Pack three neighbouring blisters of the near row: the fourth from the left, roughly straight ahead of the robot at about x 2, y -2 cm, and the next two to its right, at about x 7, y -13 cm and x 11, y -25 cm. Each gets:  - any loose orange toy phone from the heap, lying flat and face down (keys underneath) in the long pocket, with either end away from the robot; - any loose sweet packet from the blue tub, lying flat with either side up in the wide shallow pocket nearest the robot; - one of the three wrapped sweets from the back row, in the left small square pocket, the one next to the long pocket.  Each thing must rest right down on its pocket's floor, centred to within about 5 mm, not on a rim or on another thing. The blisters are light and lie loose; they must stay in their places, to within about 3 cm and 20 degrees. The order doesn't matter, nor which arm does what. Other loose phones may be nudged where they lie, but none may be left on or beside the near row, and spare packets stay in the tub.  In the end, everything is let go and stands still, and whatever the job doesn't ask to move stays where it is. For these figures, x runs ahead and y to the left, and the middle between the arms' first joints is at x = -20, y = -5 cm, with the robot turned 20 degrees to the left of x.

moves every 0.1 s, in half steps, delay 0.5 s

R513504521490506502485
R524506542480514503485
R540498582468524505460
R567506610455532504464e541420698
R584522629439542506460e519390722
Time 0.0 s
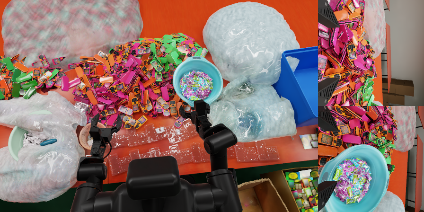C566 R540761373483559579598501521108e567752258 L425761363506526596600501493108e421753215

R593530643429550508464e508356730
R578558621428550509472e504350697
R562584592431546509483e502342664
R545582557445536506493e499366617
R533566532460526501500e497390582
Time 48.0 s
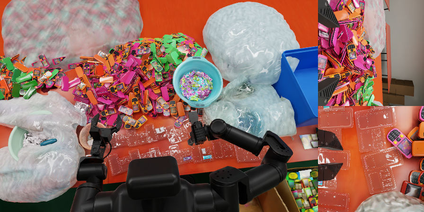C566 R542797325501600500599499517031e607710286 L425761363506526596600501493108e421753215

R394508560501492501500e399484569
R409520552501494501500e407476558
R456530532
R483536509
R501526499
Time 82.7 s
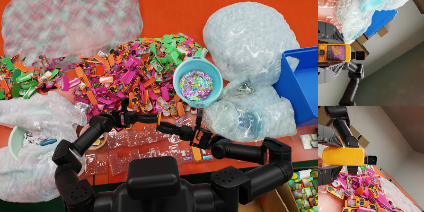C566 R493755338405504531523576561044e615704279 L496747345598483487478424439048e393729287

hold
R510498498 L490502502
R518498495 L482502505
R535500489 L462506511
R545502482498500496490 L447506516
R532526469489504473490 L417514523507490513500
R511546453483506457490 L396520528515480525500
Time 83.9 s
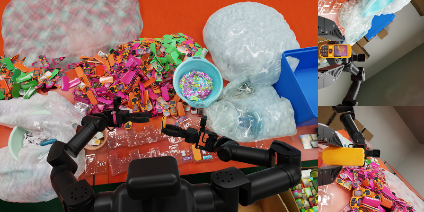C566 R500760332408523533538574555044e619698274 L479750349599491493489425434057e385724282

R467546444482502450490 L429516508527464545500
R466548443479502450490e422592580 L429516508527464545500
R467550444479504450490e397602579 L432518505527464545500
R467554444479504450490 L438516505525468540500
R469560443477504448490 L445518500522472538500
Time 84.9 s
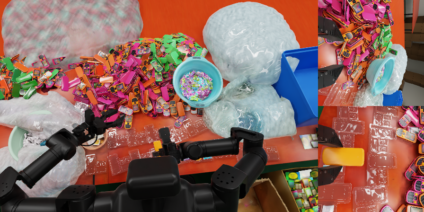C566 R493792305481597514596515525044e592720297 L439761359558549566578492437057e359699251

R504508501
hold
hold
hold
hold
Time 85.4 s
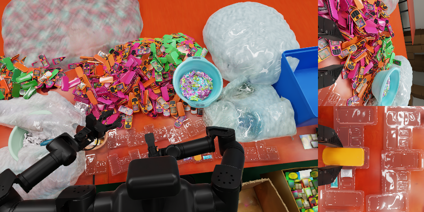C566 R490805299499600507597499522044e574728303 L436763358550551570581500442057e358696248

hold
R500512500500498500490
R499524499501498501490
R501522499
R503514494e493488513
R500510497e491482519
R501510501
R501508501501498499514
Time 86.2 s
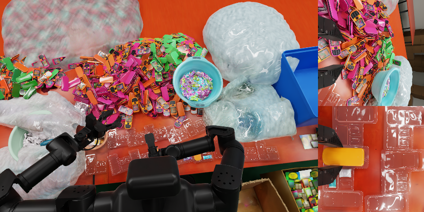C566 R490807300498600508597500523044e573727305 L436762359550551570582500442057e358696248

R501506501501498499509
R500502500500500500508e495490511
Re495488511
hold
hold
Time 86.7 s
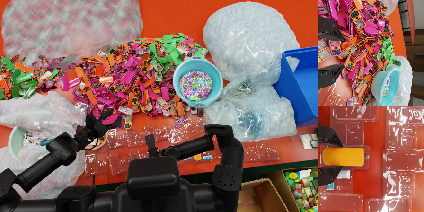C566 R490810299498600508597500523044e572725306 L436762359550551570582500442057e358696248

hold
hold
hold
hold
hold
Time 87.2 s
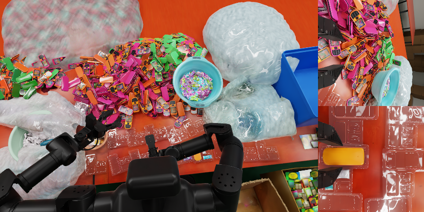C566 R490811300499600508597499523052e572724307 L436762359550551570582500442057e358696248

R500492500
R500482500
R500466503
R502452504e499470521
R518446533507500501500e520452525
R537446563514500502500
R558466590520504502500
R565480606521504504500
R574488611521504504505
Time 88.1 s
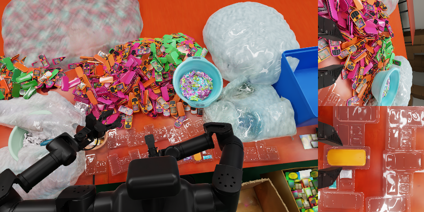C566 R490804298498600507597500523052e574721308 L436762359550551570582500442057e358696248

R575488613523504502505
R577490611523506502506
R577490611523506502500
R579490611523506502505
R578490610521506504500
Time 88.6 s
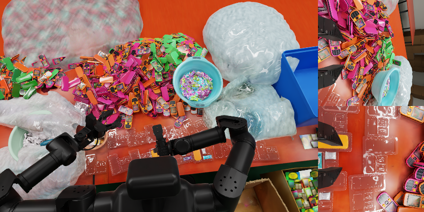C566 R502796320494597522597501523053e586710309 L436762359550551570582500442057e358696248

R578490610521506504500
R579490611523506502500e536494465
R569506599518504501500e522506474
R556522583513504501500
R533532550506504500500
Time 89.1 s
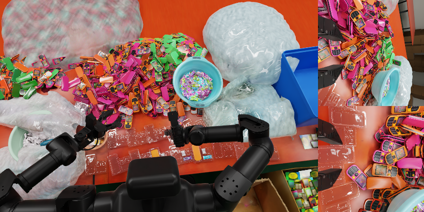C566 R518794345491591540598501520059e599702303 L436762359550551570582500442057e358696248

R513536527
R499524507
R503510500
R504502501
R504502501
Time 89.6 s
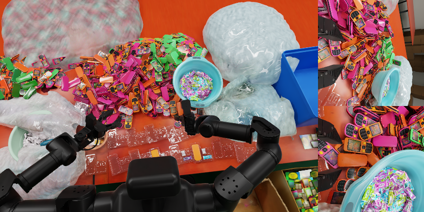C566 R533795370490583554599500517060e605700298 L436762359550551570582500442057e358696248

R504502501
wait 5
R500510506
R502520510
R500528511501500501489
R500530511501500501489
R500530508500500500492
R497526509
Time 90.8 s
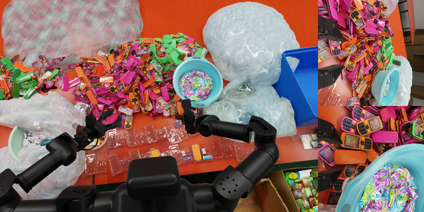C566 R533799371491584554599500517061e603702299 L436762359550551570582500442057e358696248

R496520507
R497516506
R499510504
R500508500
R497504500500500500460
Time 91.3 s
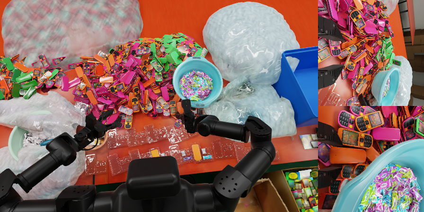C566 R533806375490583555599501517051e600705300 L436762359550551570582500442057e358696248

R496502499500500500460
R496500499500500500460
R499500499500500500460
R499500499500500500460
hold
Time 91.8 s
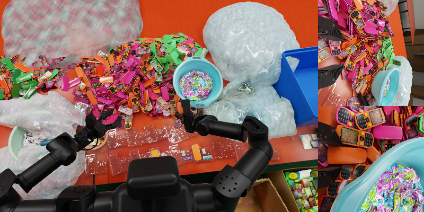C566 R533808376490583555599501517044e599706301 L436762359550551570582500442057e358696248

R501492496
R504484493
R511468488
R515454484
R507450452499500499490
R499452419
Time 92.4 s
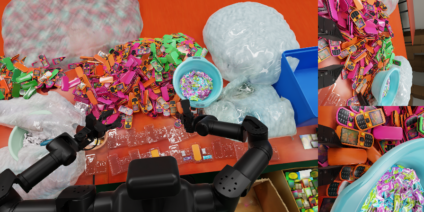C566 R533808375490583555599501517044e600705300 L436762359550551570582500442057e358696248

R481474389496496502490
R475492375494496500490
R472502364493498499490e517524461
R471502365493498499490e513530463
R472504364492498500490
